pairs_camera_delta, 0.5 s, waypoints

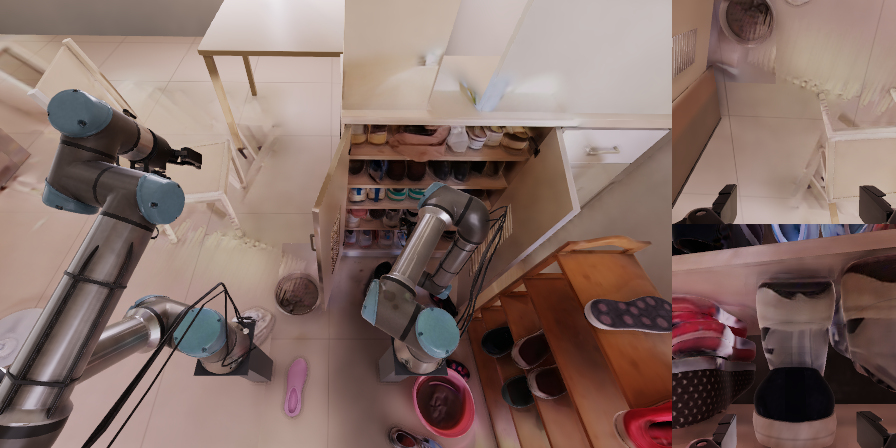R 379 -45 1368, 17 -69 70, -98 -15 9, 87. L -408 -154 758, 1 7 100, -100 3 0, 87. Camera 1244, 1 -56 -83

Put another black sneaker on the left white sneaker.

R: position x=+61 y=+79 z=-199 rotation rx=-18.5 ry=+8.6 rz=+19.2 grip=+1
